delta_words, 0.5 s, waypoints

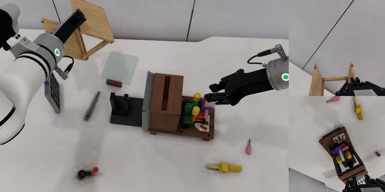R 147 578 305, -67 73 15, -46 -24 -85, 26. L -146 511 460, 18 40 90, 77 -63 12, 6. Camera 776, 0 89 46, 100 0 0

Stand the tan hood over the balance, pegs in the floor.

R left 46 up 54 near 24 tipnear 20 cw 16 tipleft 21 open 1 L right 37 up 34 near 120 tipaway 9 ccw 2 tipright 33 close 6
